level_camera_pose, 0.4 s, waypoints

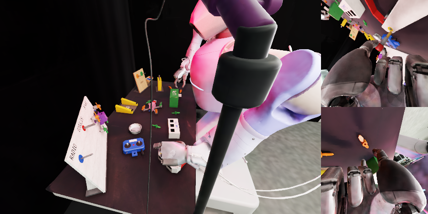R 174 545 1150, 4 94 -34, 100 -1 9, 41, tips -54 -64 200, -51 -114 201, -28 -75 101, -8 -76 93, 11 -84 84. L 8 502 431, -29 68 67, -92 -1 -38, 20, tips -46 81 193, -45 110 193, -28 79 96, -7 80 91, 13 87 82. Camera 597, 0 55 83, 100 0 0
R544636537504594466600499509041t500500500i500500500m500500500r500500500l500500500 L502626358471568567408499462020t500500500i500500500m500500500r500500500l500500500

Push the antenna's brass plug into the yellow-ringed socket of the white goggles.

R545637539503594466600500509040t500501500i500501500 L502626358469567568409499460012
